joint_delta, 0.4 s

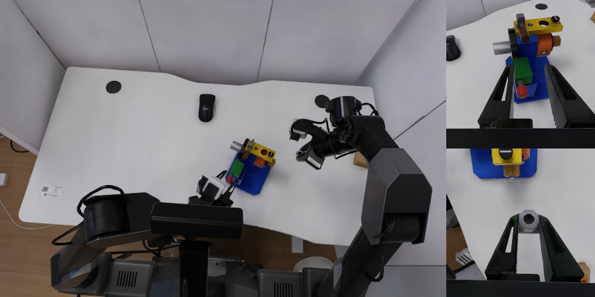R joints 6 110 -88 51 18 -59, 356 -240 184, 12 36 -93, 92 -39 -3, 22. L joints -67 124 -32 -79 37 -5, 268 -41 167, 83 -49 -27, -51 -86 0, 33. Camera 40 -35 947, 37 2 -93, 9 -100 1

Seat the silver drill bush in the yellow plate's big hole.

R514450636301649551489 L500500500500500500501
